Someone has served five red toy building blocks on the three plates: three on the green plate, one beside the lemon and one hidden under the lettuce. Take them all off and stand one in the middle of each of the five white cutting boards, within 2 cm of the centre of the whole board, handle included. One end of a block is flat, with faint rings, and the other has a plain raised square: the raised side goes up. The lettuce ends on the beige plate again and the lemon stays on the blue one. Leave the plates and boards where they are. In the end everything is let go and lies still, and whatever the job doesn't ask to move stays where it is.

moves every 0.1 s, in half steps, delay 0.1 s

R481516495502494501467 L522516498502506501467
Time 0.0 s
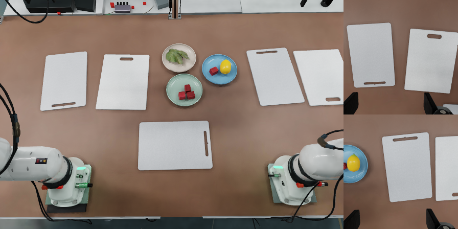C569 R632640412505600494600495500088e638590300 L385634415499600499600501505088e377589299

R461532489504486501467 L545530496504512500467
R441546481506478500468 L568546496506520500467
R427554472508472501484 L581556491509524499484
R425552462510470502500 L584556483509528499500
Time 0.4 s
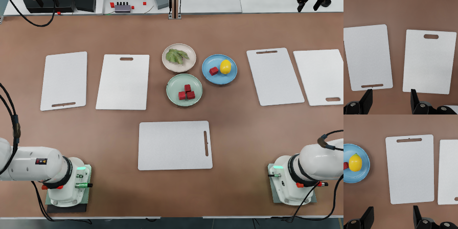C569 R627645413505600495600495505056e637589299 L391638416499600501600501501056e378589299

R427548456511470504500 L578554477509528499500
R430544453511470504500 L575550473511530500500
R431544452510472506500 L572548474511530498500
R430546453510472506500 L574550475511530498500
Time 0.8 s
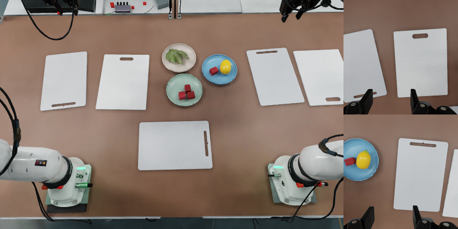C569 R616654411506600499598495520056e636588294 L404647416499600504599501489055e380588296

R428548455512470509500 L574550475511528498500
R427548456512470509500 L576550476510528495500
R429548457510470508500 L576550476510530495500
R429548455510472508500 L576550476510530495500
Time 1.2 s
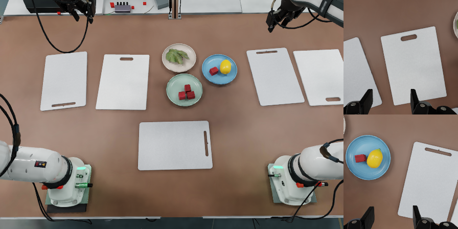C569 R606663407503600504594496533056e634587289 L416655415500600508597502477055e381588294

R429546457510472508500 L575548478510530495500
R428546459510470508500 L575548478508530495500
R430544460509470510500 L577546478509530493500
R430544460509470510500 L576546480509528493500
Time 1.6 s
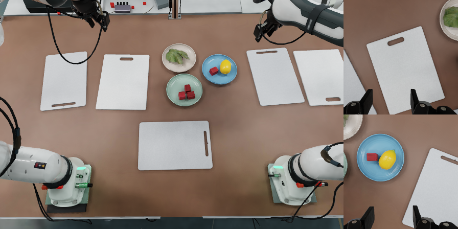C569 R595671404500600508589496546056e633587286 L428663413503599512593502464055e382588293

R430542460509472510500 L577548483509528493500
R430542460509472510500 L579550484509528493500
R430542460509472510500 L580552486509530493500
R430542460509470510500 L583554490507530492500
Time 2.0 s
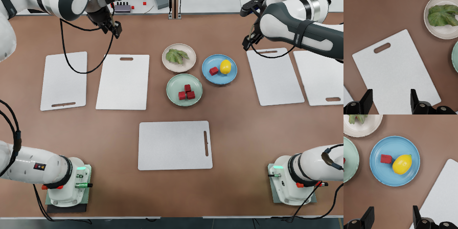C569 R585680400495599511581497558056e633587285 L439671411507599516588502453055e384588293

R431542462508470512500 L583556491507530494500
R430542464506470511500 L585556492507530494500
R429544466506472511500 L586556495507530492500
R426546469506472511500 L586554495505530491500
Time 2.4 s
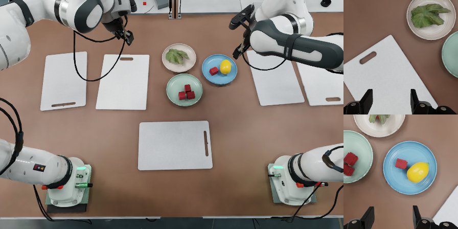C569 R575687396490599513572498569056e632587285 L451679409511598518581502442055e386589295

R423550472505472510500 L584554494505528491500
R422554474505472510500 L584554494505528491500
R423554477502474511500 L586554495505528491500
R444538485501482509500 L586554493505530491500
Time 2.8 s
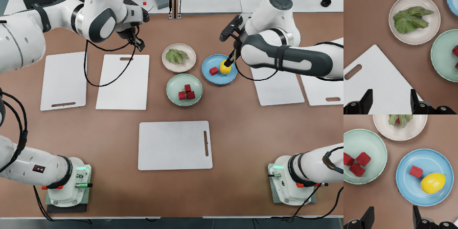C569 R565695392485598514562498578056e630587286 L463687409516597519573501432055e388590300

R464522493502488507500 L586554493505530491500
R479506498500494506500 L586554495505530491500
R487498499500496504500 L587552497505528491500
R488494498 L564534501505522493500
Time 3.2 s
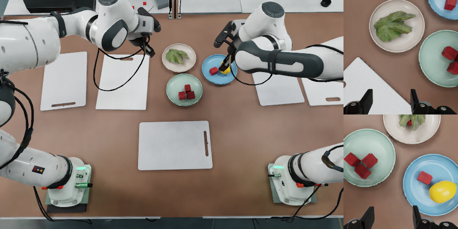C569 R561699391483598514558499582056e629588289 L475696407522596518564500423055e391593306

R487494499 L561530504505520493500
R490494498 L555524507505520493500
R492496499 L555520507505518493500
R496496500 L545516507504516495500
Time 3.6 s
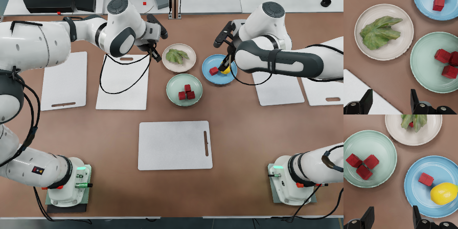C569 R560699391481597513557499582056e629588289 L482702406526595518557500418055e394595310

R497496501 L543514506504514495500
L538512506503512497500
L536510507503512497500
L533508509503512497500
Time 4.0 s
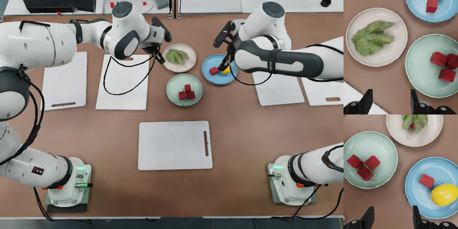C569 R559699391481597514557500582056e629588289 L487705405528595517553499415055e395597313

L531506510503510497500
L529506509503510497500
L529506509505510498500
L527506508505510498500
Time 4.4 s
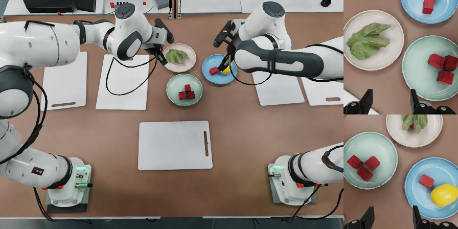C569 R559698391481597514557500582056e629588289 L490706405529594516551499414055e396598315

L523504507505508498500
L516500508504508500500
L513498510504506500500
L511496511504506500500
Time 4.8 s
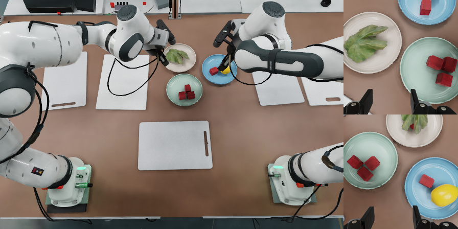C569 R559698391481597514557500582056e629588289 L492708405530594516550499414055e397599316

L512496509504506500500
L510496508503506499500
L507500505
L503500503
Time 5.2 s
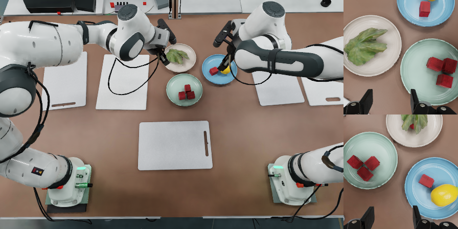C569 R559698391481597514557500582056e629588289 L493707406531594517548500412055e397599316

hold
hold
L496500500
L496498500
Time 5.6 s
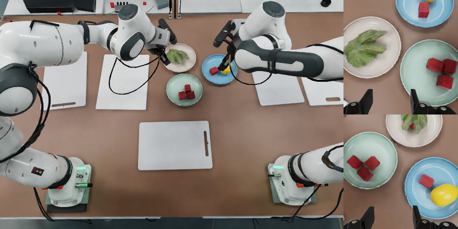C569 R559698391481597514557500582056e629588289 L493707406531594516547500412055e397600317

hold
hold
hold
hold
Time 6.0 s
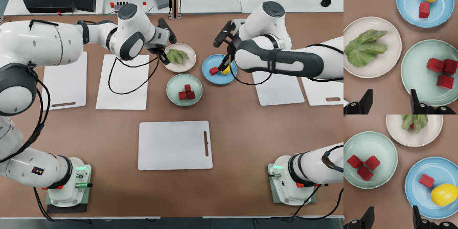C569 R559698391481597513557500582056e629588289 L493707406531594516548500412055e397600317

hold
R480514512500500500485 L470500495499496502500
R463530524500500500485 L443502493499494502500
R442544538500500500485 L414502488499492504500
R428558552 L395498483499490504500
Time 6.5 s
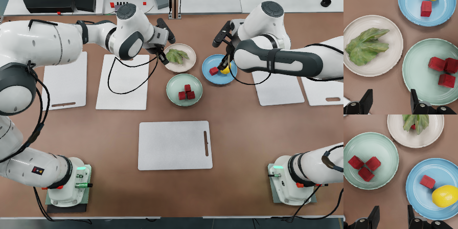C569 R557699391480597513556500583041e628588291 L490708407531594516548500413055e396599317

R422568562 L388492474499488502500
R418570567 L388486467499486502500
R418570567 L388486463500486500500
R418566567504504500500 L390486462498486499500
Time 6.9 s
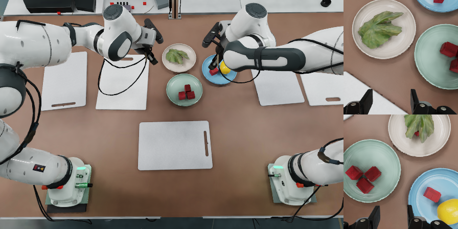C569 R548706396481597512556501583041e624592302 L476709408528595517552500415055e392596313

R418562567513516494500 L390488463498486499500
R420560568521526491500 L389488465497486501500
R419560565527534487500 L390488468500486500500
R417560560529536486500 L392488469500486500500
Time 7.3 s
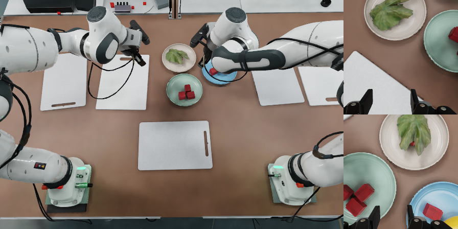C569 R538715404485597517562495578041e618598313 L461709405526595518557500418055e388592306

R418558561529538486500 L391488471500486500500
R419558565528538483500 L389488470500486500500
R420560568529538481500 L389488472500484500500
R424560569528538479500 L391488471498484499500
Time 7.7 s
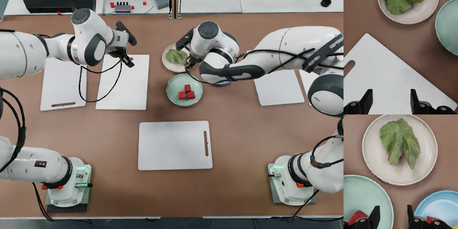C569 R528722410498595531575480563041e606606317 L447709404523595519561501421055e385590299

R441546557521528485500 L420486473499488497500
R447546554518524486500 L431486473499490497500
R457542554518522486500 L440486472499492497500
R464538555518524486500 L444486474499492497500
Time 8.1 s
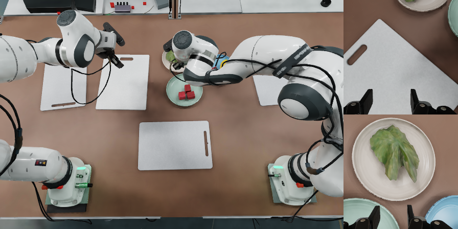C569 R519728415512592538581469550041e593616320 L435709403522596520564501423055e383588294

R467532545515518489500 L454486476499492497500
R472534539514512492500 L468486477499494497500
R482534536511508494500 L481486478499494497500
R491534533510506495500 L489486479498496495500
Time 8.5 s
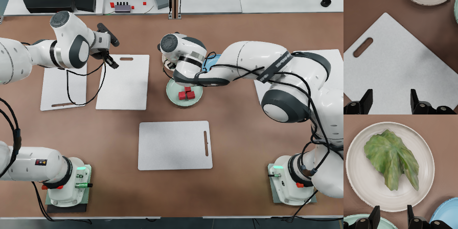C569 R515732418520590540583463542041e587624321 L429709402520596520566502425055e383588292

R495532530510504495500 L491488479498496495500
R495530528510504497500 L493488480498496495500
R495528524510504497500 L491488479
R495526524508504497500 L492488482
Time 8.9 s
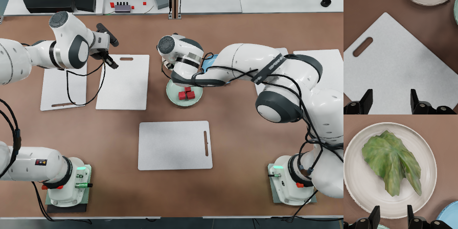C569 R514736420521589540584462540041e585628323 L429709402521596520566501425055e383588291

R496524522508504495500 L495488485
R496520520508502497500 L500492489
R497516518510502497500 L504496495
R498514516509502499500 L504502500
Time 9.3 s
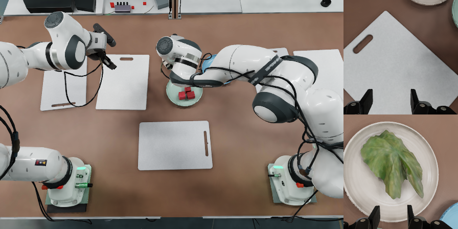C569 R514737421523589540584461539041e584631323 L428707400522596520567500426055e382587288

R499510514507502498500 L503506503
R499510514507500498500 L502506505
R499510514507500498500 L502506505
R500512511507500498500 L502504505
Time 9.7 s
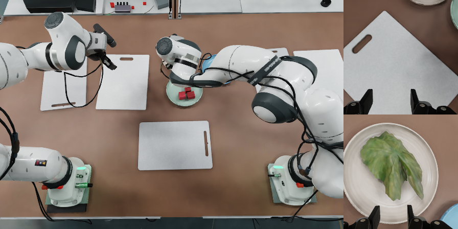C569 R514737422523588542584460538041e583632324 L428707399522595520567500426055e382587287

R499510508 L502504505
R497506503 L502504505
R495502502 L502504505
R494498500 L502504505
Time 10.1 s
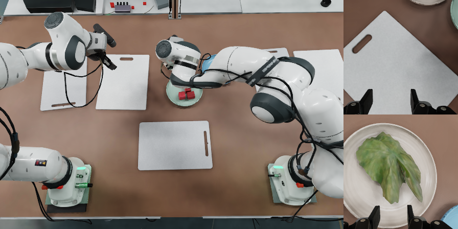C569 R514739423524587544583458536041e583633324 L428707399522596520567500426055e382587288

R496498499 L502504505
L502502507
L502500507
L502498507
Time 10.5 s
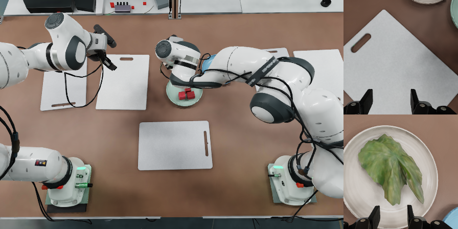C569 R513739423524587544583459537041e583633324 L428708399522596519567499426055e382587288

L502496507
L500498504
hold
hold
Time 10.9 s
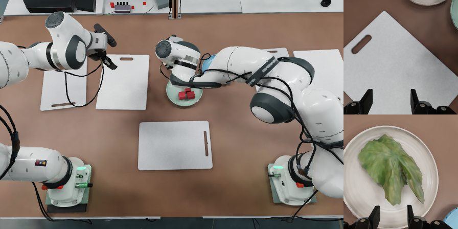C569 R513739423523587544583459537041e583633324 L428707400522596519567499426055e382587289

hold
hold
hold
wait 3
R502496501
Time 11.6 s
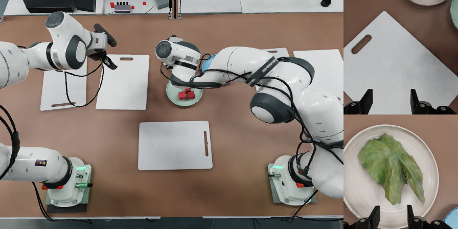C569 R513739423523587544583459537041e583633324 L428707400522596520567500426055e382587289

R500496500
R501496498
R501496498
R501496498
R495496502499502502500
R489496506
R489498506
R491502507
R497516514
R500530517
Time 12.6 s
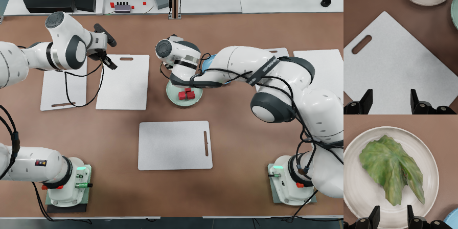C569 R513739423523587544584460537041e583633324 L428707400522595520567500426055e382587289

R503544525
R504556529
R501560530
R496560533
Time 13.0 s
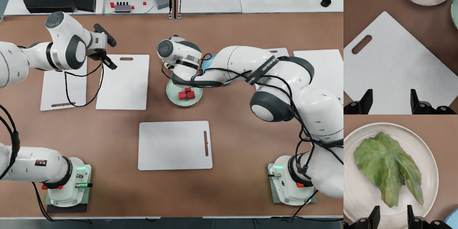C569 R515742425523587543584460536041e583634326 L428707400522595520567500426055e382587289

R492548531
R487536527
R487524523
R486518520
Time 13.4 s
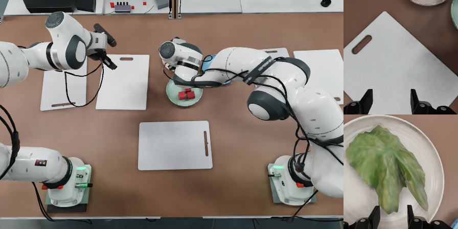C569 R517748427523588542584460536041e583638328 L428707400522595520567500426055e382587289

R486514518
R486514518
R487514516
R489516517
R489516517
R489516517
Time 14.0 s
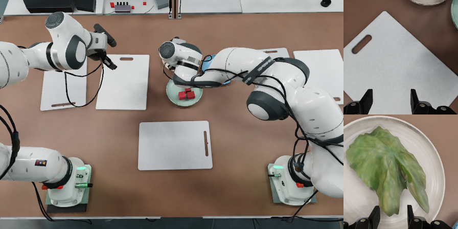C569 R516748427523587543584460536041e583639328 L428707400522596520567500426055e382587289

R489514517502498501460
R490508515502498501460
R491498512502498501460 L524506509
R493492508500498500475 L547512518503498499500
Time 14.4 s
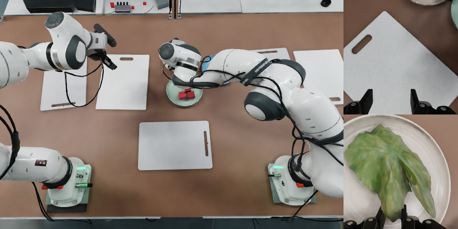C569 R515751429523587543584460536026e582642329 L428707400522595520567500426055e382587289

R497492501500498500475 L571520528503496499500
R501494498498500499475 L587524536501492496500
R504484495 L597526542501492496500
R505470493 L600526546500490496500
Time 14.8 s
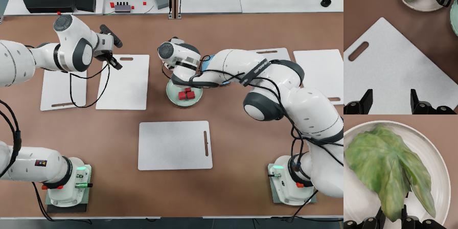C569 R514750430522587544584460536026e582643329 L435709402522595522567501426055e384588293

R512444492 L598526547500490496500
R522418487 L594526545500490496500
R525422484 L573520539500492496500
R550426477496506500490 L574520537500492496500
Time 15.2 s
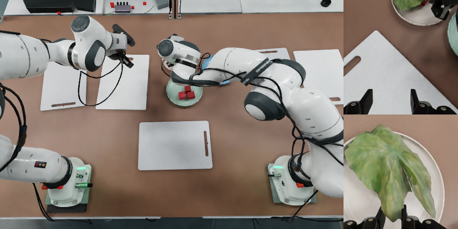C569 R514745432522586545584460536026e582641329 L448713406523594524569501428055e386591302

R571438467494508500490 L575520540501492496500
R594452462492510499490 L585520542501490496500
R608460459494512500490 L592524544501490496500
R612466456494512500490 L593526547501490496500
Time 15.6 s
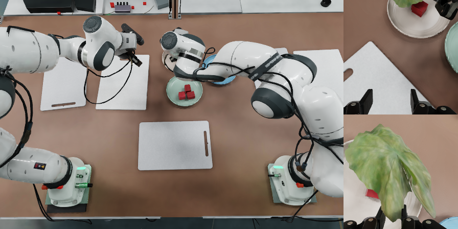C569 R520736433524586545585459534026e586633327 L458716410525593526571501429055e389594310

R612472454495512502490 L594528550501490496500
R611476451497512503490 L592530551503490497500
R611478451499512504490 L592530551503490497500
R611478451499512504490 L592530551503490497500
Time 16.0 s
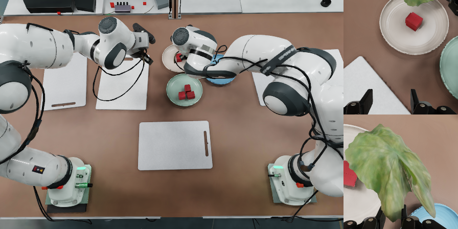C569 R534733432526587542586459532026e591624326 L470719415526593528573500431055e394599317

R613478452499512502490 L592528551503490497500
R611476453501512503490 L592528551503490497500
R610476455501512503490 L591528553503490497500
R608478454501512503490 L589528552504490500500
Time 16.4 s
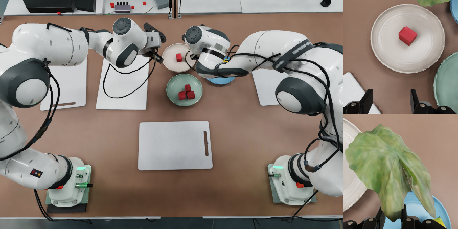C569 R548731430528587540587459528026e597616323 L483723419527592529574499433055e400605323

R609478452501512503490 L587528551504490500500
R608480454501512503490 L564522540502490501500
R608480454500512504490 L540516529502492501500
R606478453500512504490 L518508520501494503500
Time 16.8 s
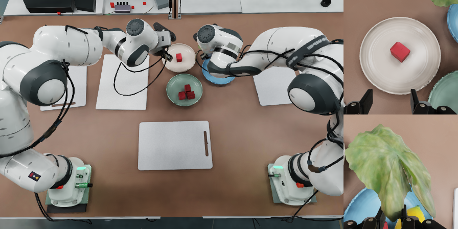C569 R562730428530587539588459524025e603610321 L494726424528591531576499435055e407611327

R606478453500512504490 L504502517500494504500
R604476453503512503490 L499498513500494504500
R602476452503512503490 L501498509500494504500
R576480454503508503490 L502502505
